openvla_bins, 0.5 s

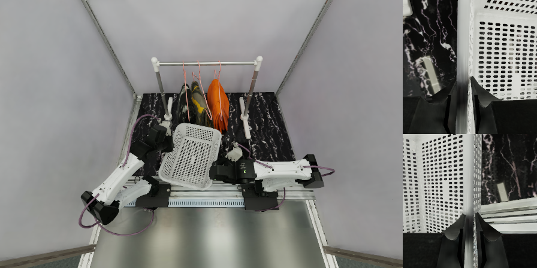R 67 150 798, -24 -28 93, 81 47 36, 12. L -164 61 861, 29 -17 94, 96 8 -28, 14. Camera 963, -2 -50 -86

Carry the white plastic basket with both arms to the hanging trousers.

170 130 138 124 116 108 0 163 147 127 130 117 108 1
